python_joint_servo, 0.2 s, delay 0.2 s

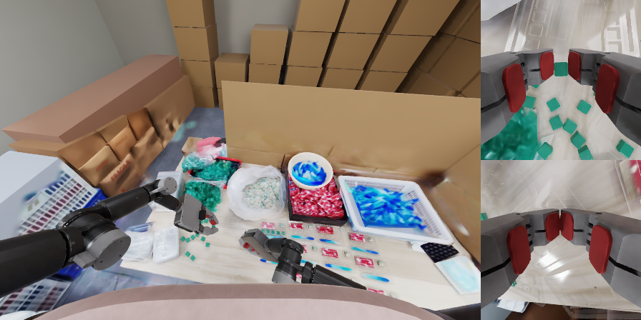R joints -98 109 -145 63 -23 -50 -80, 343 -27 17, 27 34 -90, -57 -70 -44, 11. L joints -129 -106 114 -17 -39 50 82, 420 126 53, 1 -50 -87, -100 -3 0, 22. Torso joints 248. Base. Camera 79 -1 942, 69 -1 -73, -1 -100 1
right.servo_j([-1.705, 1.905, -2.533, 1.105, -0.398, -0.869, -1.396])
right.gripper.move(0.011)
left.servo_j([-2.245, -1.846, 1.983, -0.303, -0.687, 0.867, 1.424])
left.gripper.move(0.022)
torso.move(0.248)
base.move(0.000, 0.000, 0.000)

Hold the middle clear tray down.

right.servo_j([-1.707, 1.902, -2.532, 1.106, -0.395, -0.867, -1.398])
left.servo_j([-2.218, -1.874, 1.950, -0.316, -0.648, 0.860, 1.402])
left.gripper.move(0.021)
